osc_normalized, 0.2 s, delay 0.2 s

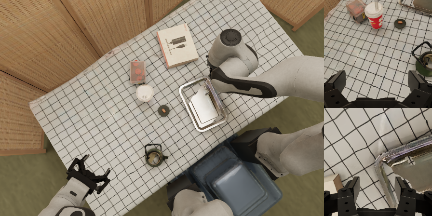R 474 -187 142, -1 0 -100, -86 50 1, 48. L 386 436 305, 33 -54 -78, -92 -38 -12, 85. Camera 318 198 1198, 12 -9 -99, -55 -83 0

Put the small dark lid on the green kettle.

[0.009, 0.170, -0.060, 0.004, -0.003, -0.152, -0.13, -0.005, 0.083, 0.006, -0.040, -0.013, 0.019, -1.00]
